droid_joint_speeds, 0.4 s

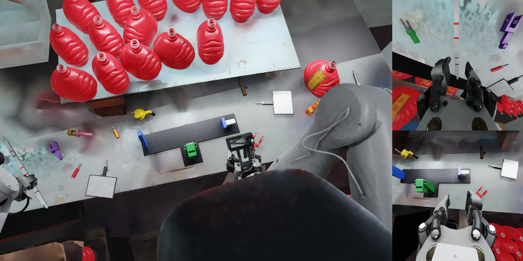R joints 19 -80 -67 -126 96 24 -78, 368 -147 126, 79 1 -61, 0 -100 -1, 39. L joints 25 -26 -4 -71 -13 25 -41, 441 503 55, 22 10 -97, 40 -92 0, 31. Camera 163 35 1042, 31 -8 -95, -26 -97 0

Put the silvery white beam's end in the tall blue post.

[0.00, 0.00, 0.00, 0.00, 0.00, 0.00, 0.00, 0.67, 0.12, -0.02, -0.15, 0.01, 0.11, 0.04, 0.01, 0.75]
